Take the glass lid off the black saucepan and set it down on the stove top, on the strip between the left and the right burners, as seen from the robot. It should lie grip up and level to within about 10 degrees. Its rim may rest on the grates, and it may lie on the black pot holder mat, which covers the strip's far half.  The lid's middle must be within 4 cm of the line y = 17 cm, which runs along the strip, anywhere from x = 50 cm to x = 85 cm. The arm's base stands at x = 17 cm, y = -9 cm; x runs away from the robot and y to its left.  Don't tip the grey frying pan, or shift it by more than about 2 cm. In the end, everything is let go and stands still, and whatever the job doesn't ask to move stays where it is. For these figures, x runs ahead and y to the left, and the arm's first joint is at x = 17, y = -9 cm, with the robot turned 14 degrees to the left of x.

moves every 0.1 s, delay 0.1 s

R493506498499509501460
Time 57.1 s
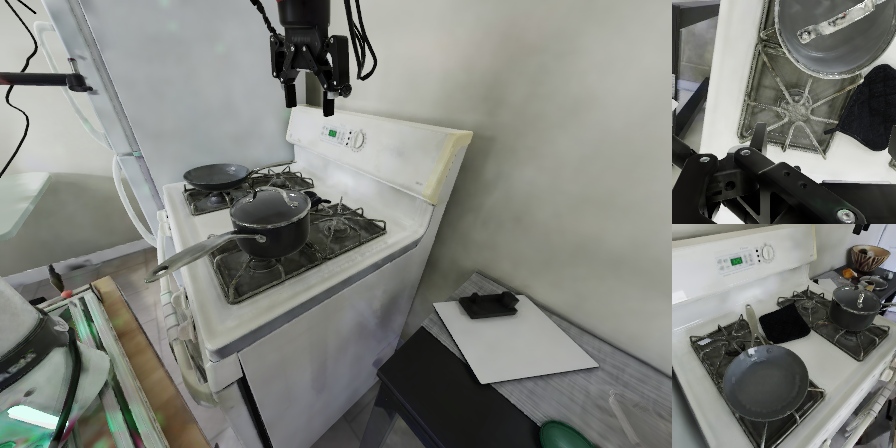C531 R489510361502599512422494562088e394436277

R486511496498518501460
R473524493497531502464
R463534489496540502474
R459542484496546501484
R458547481495548500494
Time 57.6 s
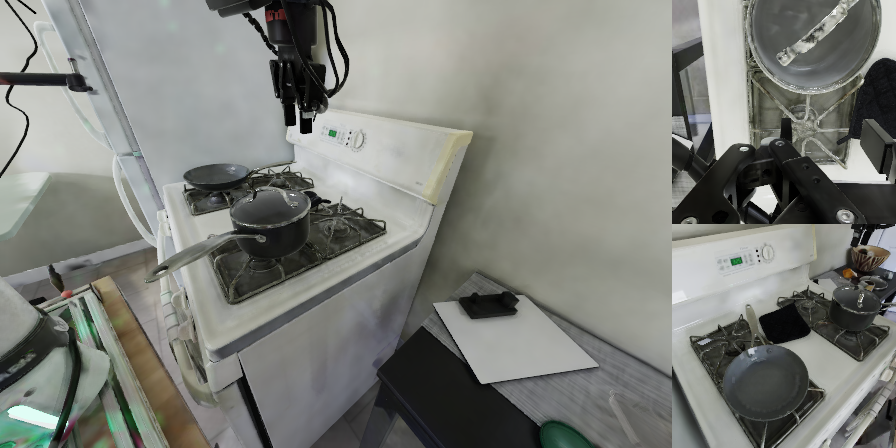C531 R481519361499600507449493586049e392436277

R464545480495549500500
R470541482495550499500
R480531485496545499500
R487523488497539499500
R493512491499526499500
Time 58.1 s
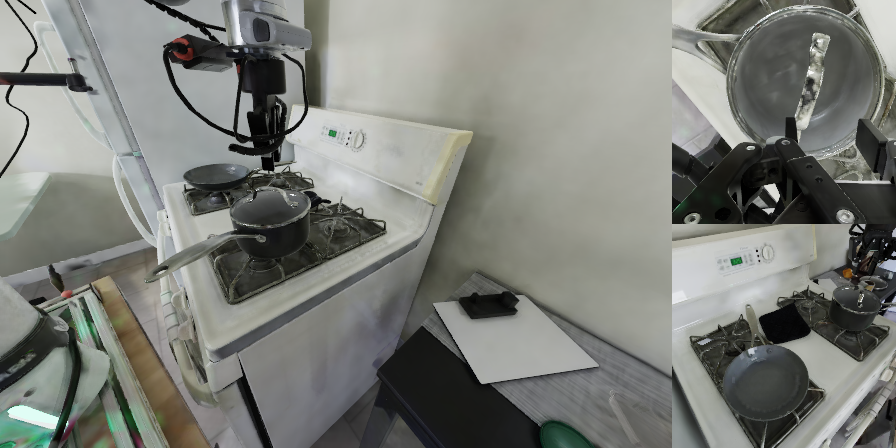C531 R470534357499600500505501600049e386437277

R497505494501515498500
R498501496501508498500
R498500497502505498500
R498499497502504499500
R498499497502503499500
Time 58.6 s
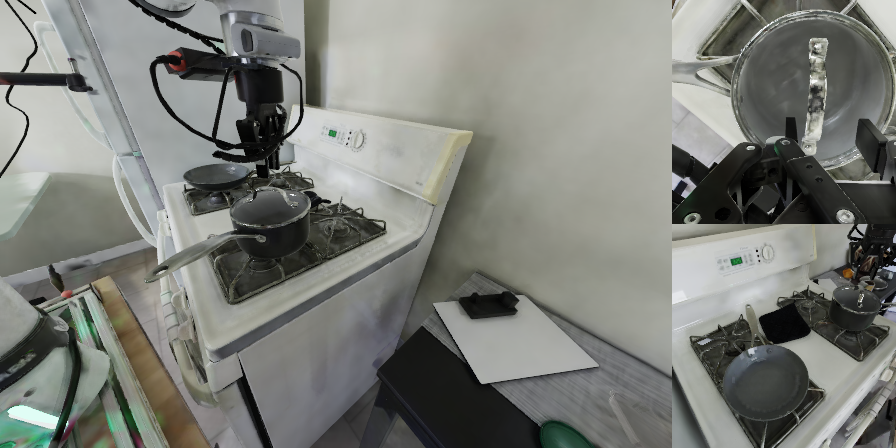C531 R469536356499600499516501599049e385437278

R498499497502503499500
R497499498502502499500
R497499498502502499500
R497499498502502499500
R497499498502502499500
R497499498502502499500
R497499498
R497499499
R498500499
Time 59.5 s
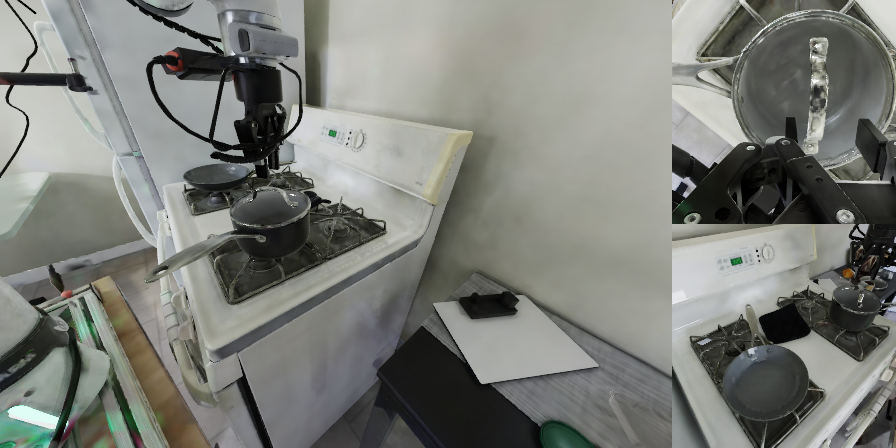C531 R469535356500600500518500598049e384437277

hold
hold
hold
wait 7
R500510501
R500518501
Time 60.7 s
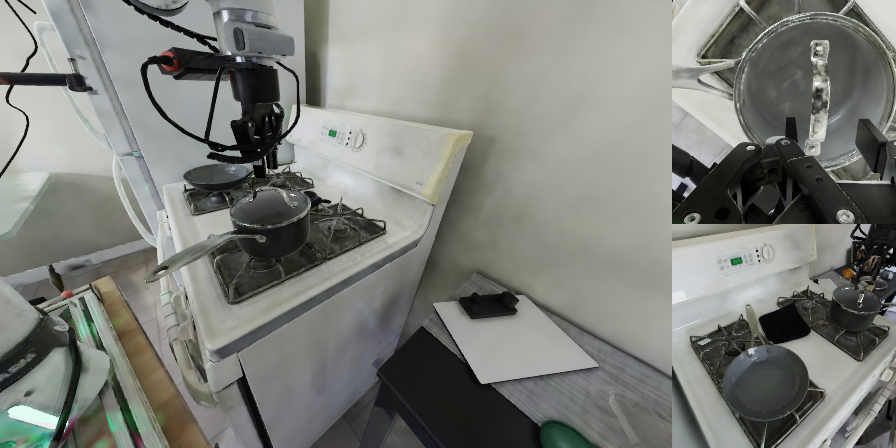C531 R469536355500600501518499598049e383437277

R500519501
R499520500499501500500
R500518500
R500517500
R500515500
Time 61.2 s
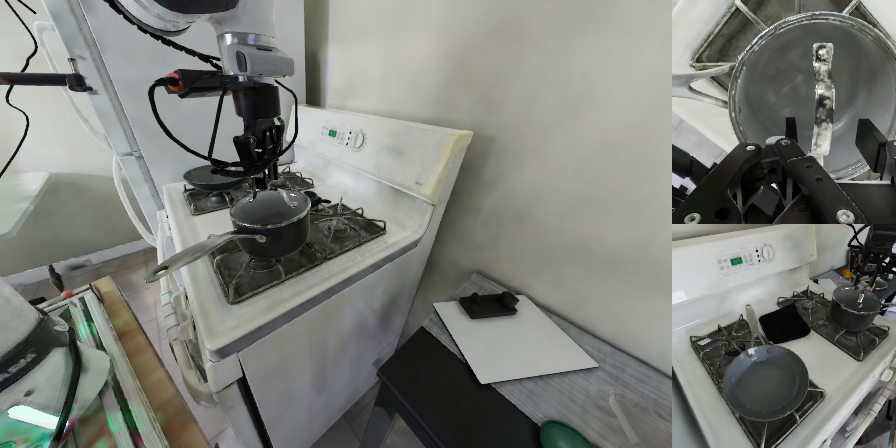C531 R468542356500600501519499598049e384437278

R501513500
R501511500
R501511500500501500500
R500511500
R500509500
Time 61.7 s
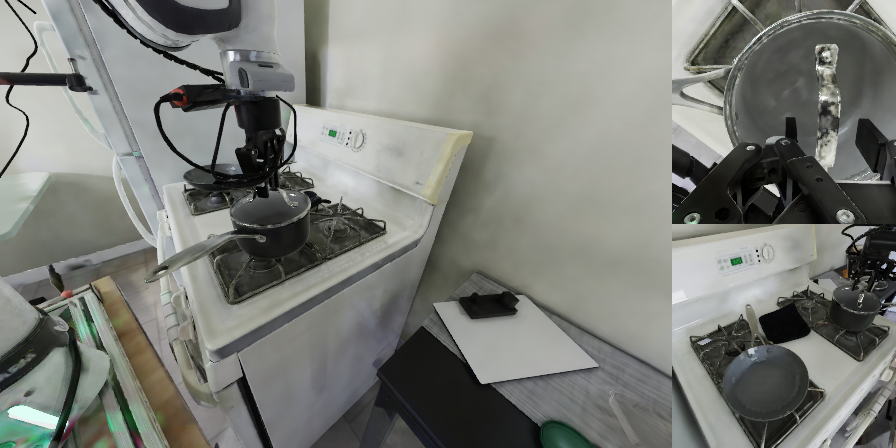C531 R468546356500600501520499598049e385437279

R500507500
R500504501499500500460
R500503501499500500460
R500502501499500500460
R501501500500500500465
